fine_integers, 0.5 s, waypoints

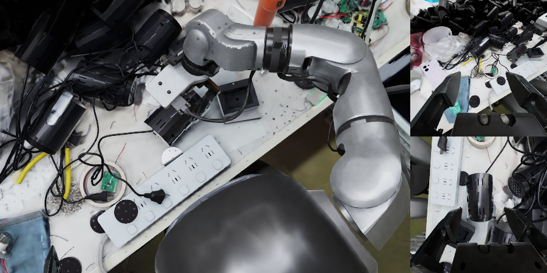R 280 -45 101, -9 41 -91, 97 23 0, 76. L 164 278 231, 76 -31 -57, -37 -93 1, 80. Camera 101 14 761, 14 -9 -99, -53 -85 0
27960,-4478,10111,-17304,-21805,-3810,7590,16413,27782,23094,25795,-4921,13518,7980

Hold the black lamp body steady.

28125,-5949,10098,-17517,-21937,-3590,7622,16409,27794,23093,25805,-4923,13517,7980
